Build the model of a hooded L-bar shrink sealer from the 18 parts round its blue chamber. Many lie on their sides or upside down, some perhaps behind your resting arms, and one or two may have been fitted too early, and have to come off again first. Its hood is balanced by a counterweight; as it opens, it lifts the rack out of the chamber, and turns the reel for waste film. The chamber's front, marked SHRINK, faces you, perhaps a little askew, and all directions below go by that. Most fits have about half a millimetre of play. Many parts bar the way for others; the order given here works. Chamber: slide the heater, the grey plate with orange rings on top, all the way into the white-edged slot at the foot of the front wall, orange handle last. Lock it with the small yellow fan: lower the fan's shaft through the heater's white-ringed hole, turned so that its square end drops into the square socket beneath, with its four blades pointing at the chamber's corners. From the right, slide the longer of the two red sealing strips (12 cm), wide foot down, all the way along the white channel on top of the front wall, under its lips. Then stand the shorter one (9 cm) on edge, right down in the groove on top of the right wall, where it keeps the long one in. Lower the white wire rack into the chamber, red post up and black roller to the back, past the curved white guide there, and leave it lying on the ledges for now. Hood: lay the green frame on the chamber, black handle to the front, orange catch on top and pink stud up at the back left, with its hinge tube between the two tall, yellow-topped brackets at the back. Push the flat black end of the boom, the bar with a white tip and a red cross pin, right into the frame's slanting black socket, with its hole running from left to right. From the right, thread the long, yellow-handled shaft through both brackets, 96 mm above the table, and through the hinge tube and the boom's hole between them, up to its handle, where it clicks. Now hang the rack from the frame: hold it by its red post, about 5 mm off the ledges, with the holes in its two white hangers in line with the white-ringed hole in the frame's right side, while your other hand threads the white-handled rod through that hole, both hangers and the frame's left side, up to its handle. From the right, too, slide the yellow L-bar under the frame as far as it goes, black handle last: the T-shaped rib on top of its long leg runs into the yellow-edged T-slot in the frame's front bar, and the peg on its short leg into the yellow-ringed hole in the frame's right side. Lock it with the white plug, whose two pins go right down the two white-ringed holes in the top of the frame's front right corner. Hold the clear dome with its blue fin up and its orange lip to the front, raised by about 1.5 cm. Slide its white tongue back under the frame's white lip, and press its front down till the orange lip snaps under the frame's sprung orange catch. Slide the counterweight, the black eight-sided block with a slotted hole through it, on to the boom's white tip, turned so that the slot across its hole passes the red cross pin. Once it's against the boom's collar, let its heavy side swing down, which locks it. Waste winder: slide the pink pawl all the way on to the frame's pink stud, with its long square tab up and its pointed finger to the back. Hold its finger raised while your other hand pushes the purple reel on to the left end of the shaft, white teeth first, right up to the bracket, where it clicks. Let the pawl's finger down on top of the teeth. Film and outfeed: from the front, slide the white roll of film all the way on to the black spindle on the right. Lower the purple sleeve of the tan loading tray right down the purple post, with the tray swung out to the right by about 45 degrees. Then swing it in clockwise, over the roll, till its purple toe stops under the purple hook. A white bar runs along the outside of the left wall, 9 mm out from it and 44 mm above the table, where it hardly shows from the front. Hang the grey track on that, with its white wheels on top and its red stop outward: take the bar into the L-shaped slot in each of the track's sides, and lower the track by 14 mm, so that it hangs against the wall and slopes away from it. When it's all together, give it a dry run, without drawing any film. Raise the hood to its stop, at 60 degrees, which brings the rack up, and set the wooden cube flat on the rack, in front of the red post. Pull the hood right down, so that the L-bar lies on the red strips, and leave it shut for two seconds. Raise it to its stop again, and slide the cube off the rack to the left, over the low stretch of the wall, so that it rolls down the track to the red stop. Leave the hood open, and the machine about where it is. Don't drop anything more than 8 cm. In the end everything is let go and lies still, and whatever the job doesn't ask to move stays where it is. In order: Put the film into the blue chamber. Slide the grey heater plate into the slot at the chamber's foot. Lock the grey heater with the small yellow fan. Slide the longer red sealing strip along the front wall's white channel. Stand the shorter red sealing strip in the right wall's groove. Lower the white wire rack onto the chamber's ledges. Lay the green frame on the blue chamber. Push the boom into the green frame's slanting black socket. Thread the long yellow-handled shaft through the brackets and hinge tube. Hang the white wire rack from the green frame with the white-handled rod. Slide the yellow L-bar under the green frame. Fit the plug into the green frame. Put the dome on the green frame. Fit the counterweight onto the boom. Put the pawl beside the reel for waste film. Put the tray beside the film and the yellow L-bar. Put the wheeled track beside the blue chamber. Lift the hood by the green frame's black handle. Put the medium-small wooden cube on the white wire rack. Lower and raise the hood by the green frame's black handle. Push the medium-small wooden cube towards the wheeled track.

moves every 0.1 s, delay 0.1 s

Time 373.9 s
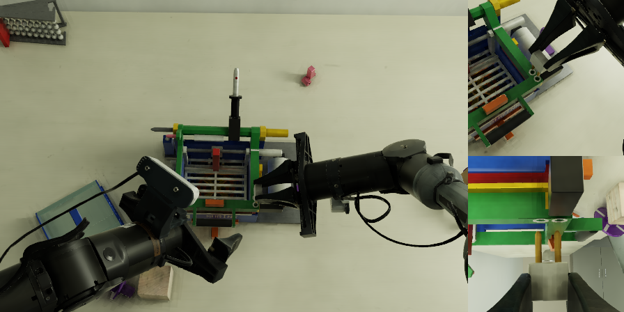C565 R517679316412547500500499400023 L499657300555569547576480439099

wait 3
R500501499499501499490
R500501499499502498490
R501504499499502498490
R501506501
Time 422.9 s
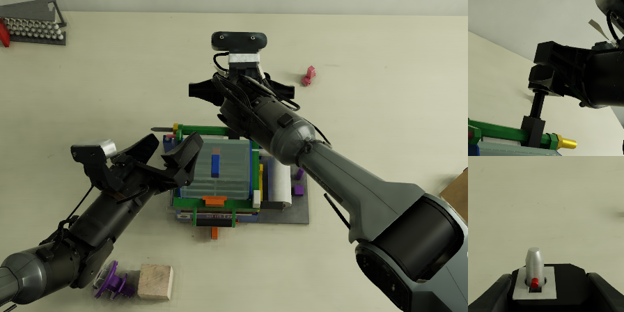C565 R512675365500577563600501498045 L484663334550518585570435473099

R500504498
R500504498
R500504498
R500503498
R500503498
R500503498
R500503498
R500502498
R500503498
R500502499
R500502499
R500502499
R500502499
R500502499
R501502499
R501502499
R501502499
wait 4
R500501499499500499526
R500501499499500499526
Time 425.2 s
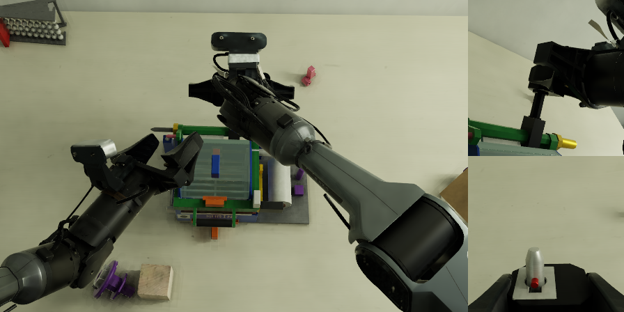C565 R511675365501577563600501498054 L484663334550518585570435473099

R501501500499500500516
R503500503
R503500503
R502499503
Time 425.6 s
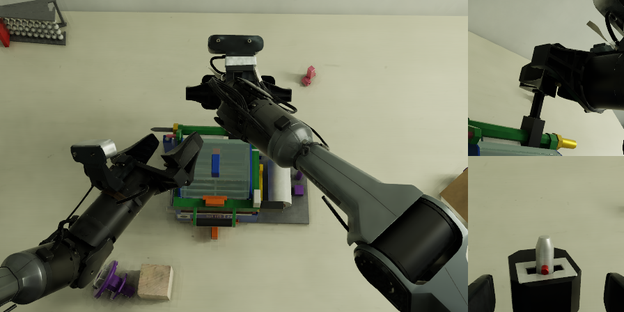C565 R510675364500578562600501499069 L484663334550518585570435473099

R502499503
R502499503
R502499503
R501499502
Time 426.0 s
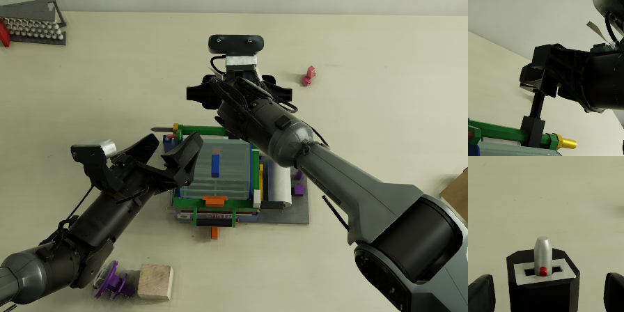C565 R511675364500578562600500499069 L484663334550518585570435473099

hold
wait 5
R500495497 L497493496501501503500
R500490493 L494485491502503506500
R498481483500500501500 L487474481504505512500
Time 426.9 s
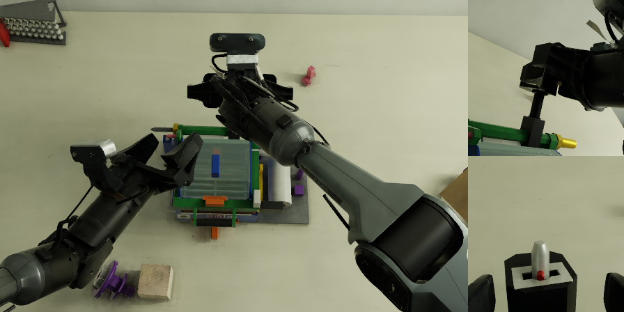C565 R511675364500578562600501499069 L483661333550518585571436472099

R495472474500500503500 L481467473505507518500
R487478466497500507500 L478471468505508521500
R479488461494499510500 L477477467505507521500
R480498465493500509500 L480485473504506517500
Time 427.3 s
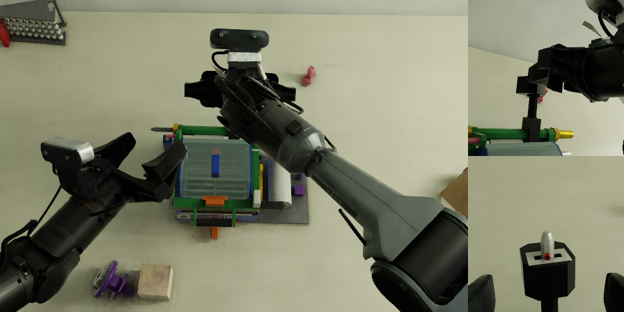C565 R508666357495578562600508499069 L477649324553521582579452462099

R478503465491500510500 L479485474506504516500
R475504463489500512500 L478482473508503515500
R475504464489500512500 L478482475509503514500
R474505462488500512493 L480491479506502513500
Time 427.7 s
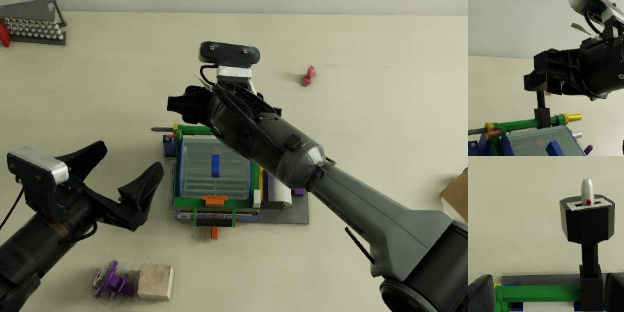C565 R499666346483583554598522497068 L469642315553522582584470454099

R474506460488500512493 L483499482503502512500
R475507462488500511500 L485504484501501511500
R475508461487500511491 L485505485500502510500
R474509460486500511491 L485505484500502511500
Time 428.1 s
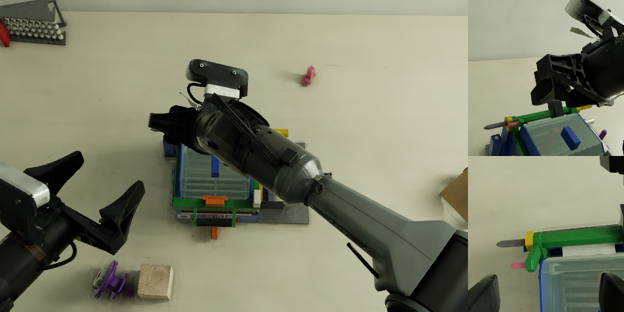C565 R492667336474586544595532493059 L465642310551525582586480453099

R475509461487500510500 L485505484500502510500
R474511460486500509491 L480504479501502511500
R474513460485500509492 L476504475502502513500
R475514461485500508500 L474505472503502515500
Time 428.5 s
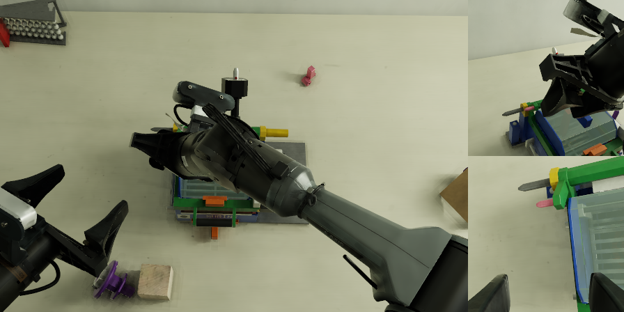C565 R483670323464589530590541487048 L458643302548529583587494451099

R477518460484501507491 L482505481501502510500
R477521459484502506491 L490504490500501505500
R478524460484502505500 L496501497
R478526460483502504491 L498500498
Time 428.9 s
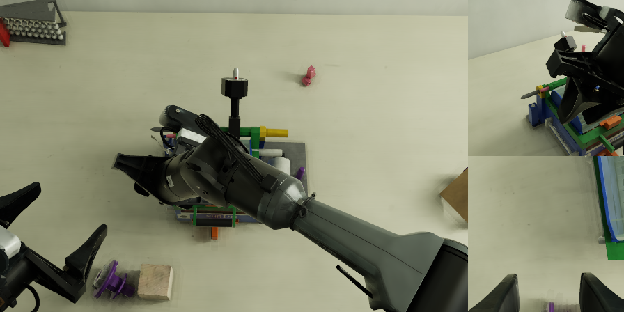C565 R476674311458589516587545478037 L455644299547531583587501451099

R480526460483502503492 L498500499
R482525462484502502500 L498500499
R487520472488502501500
R490518476490502501500
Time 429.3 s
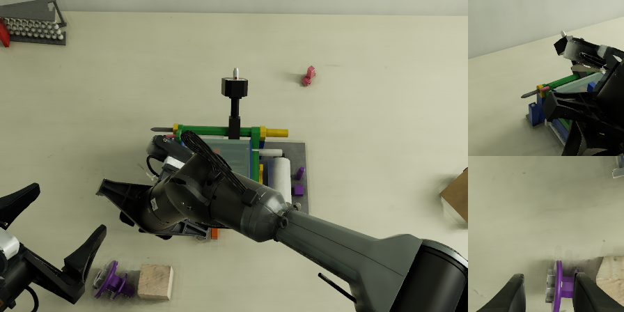C565 R471679302456589504585544471032 L455644299547532583587501451099

R492517479491502500500
R493516480491502500500
R493516481492502499500
R495515483493502499500
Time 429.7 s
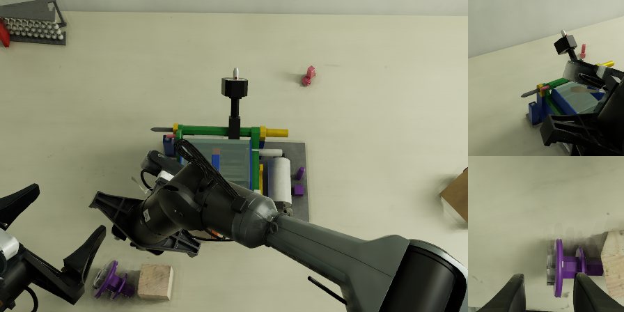C565 R468682296454589497584542465032 L455644299546532583587500451099

R496514485494501499500
R497513486495501499500
R497512487495501499500
R497512487495501499500
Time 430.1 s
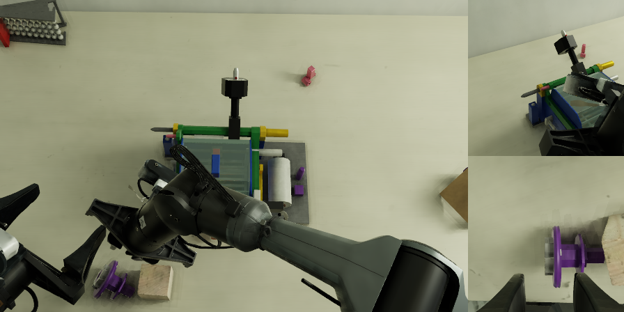C565 R467683294454589494583541463032 L455644299546532583587500451099

R497512488495501499500
R499511491497501499500
R500510493
R500509494
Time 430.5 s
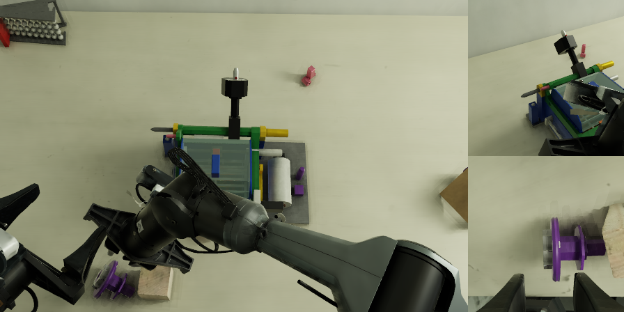C565 R467684292454588492583540462032 L455644299546532583587500451099

R500508495
R500508495
R500507496
R500505498
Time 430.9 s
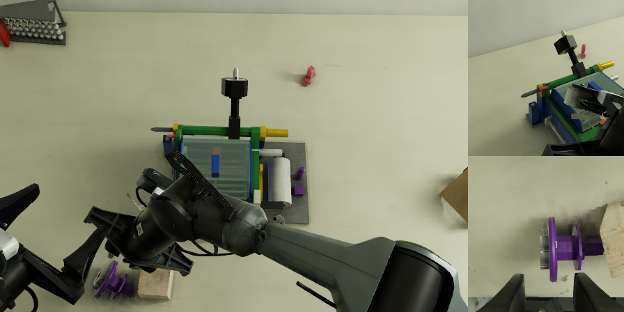C565 R467686291454589492583539461032 L455644299546532583587500451099

R500502499
hold
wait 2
R497507499 L500500500500500500500
R493514498500499501500
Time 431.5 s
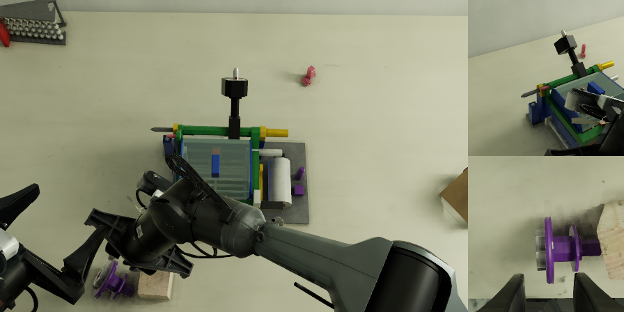C565 R466686291454589492583539461032 L455644299546532583587500451099

R489522497
R486528496501498502500
R487525497
R488520498
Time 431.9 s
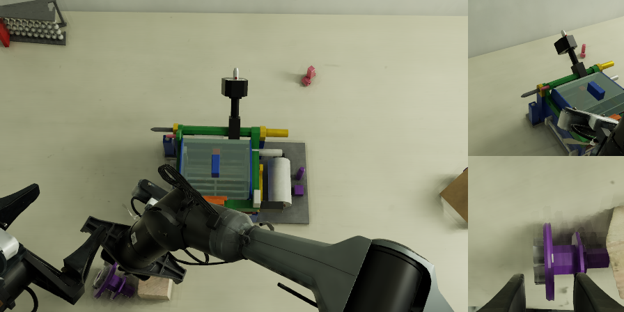C565 R462696289453588491583540461032 L455644299546532583587500451099

R490514499
R492511500
R493504501501499501484
R495499502501499501484
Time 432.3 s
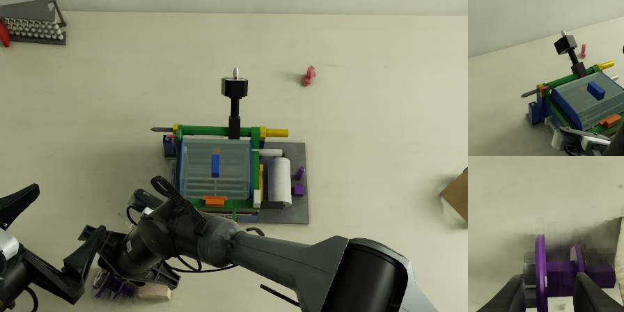C565 R461701289454588491583539461020 L455644299546532583587500451099

R495496502501499502491
R496495502
R496496502
R497496502
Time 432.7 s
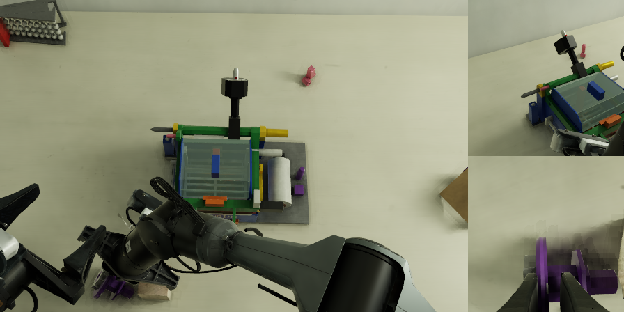C565 R461700289454588491583539461015 L455644299546532583587500451099

R497496502
R498497501501499501492
R498498501501500500492
hold
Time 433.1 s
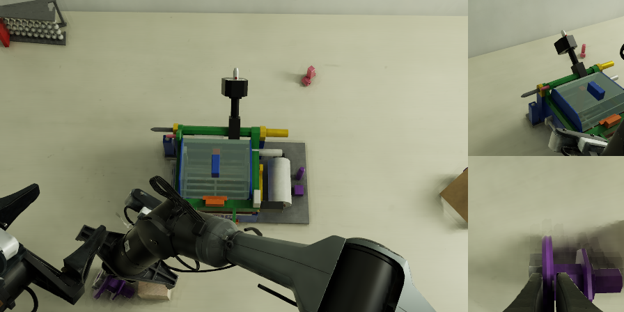C565 R460700289453588491583541462007 L455644299546532583587500451099

hold
hold
hold
R501500500500500500494
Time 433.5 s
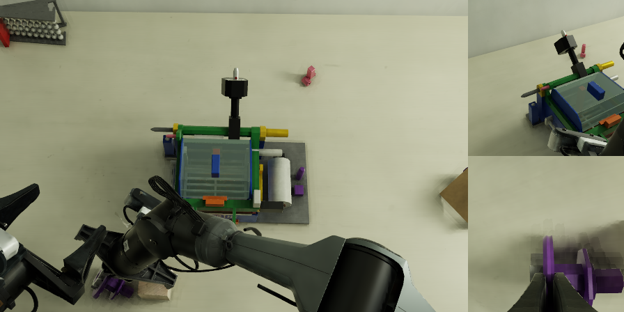C565 R460700289453588491583541461006 L455644299546532583587500451099

R501500500500500500494
R501500500500500500495
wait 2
R501490499
R501481499
R502469499
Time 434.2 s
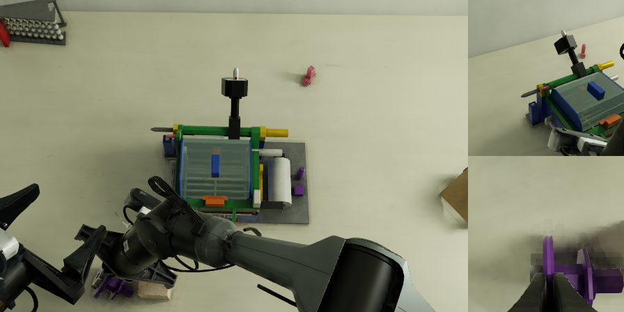C565 R460699289453588491583540462006 L455644299546532583587500451099

R501458498
R501467498
R501480499
R502491499
